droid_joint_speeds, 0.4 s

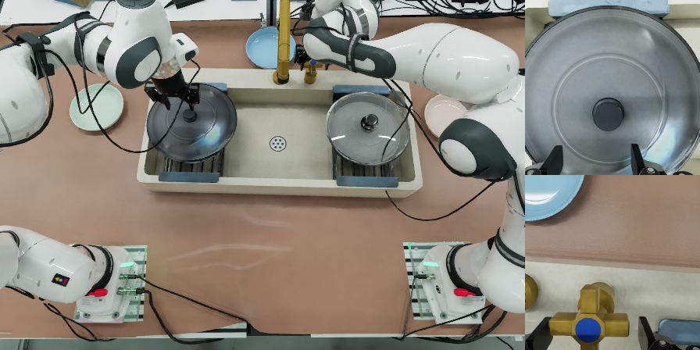R joints 38 37 -7 -79 5 120 29, 625 -128 176, 6 3 -100, 2 -100 -3, 79. L joints -20 -5 -9 -126 -1 118 -26, 436 276 256, -2 3 -100, -5 -100 -2, 65. Camera -38 30 1035, 32 1 -95, 0 -100 -2

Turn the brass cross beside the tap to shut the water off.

[-0.01, 0.00, 0.02, 0.01, -0.02, 0.00, 0.01, 0.12, 0.00, -0.05, 0.00, 0.05, -0.01, -0.10, 0.00, 0.27]
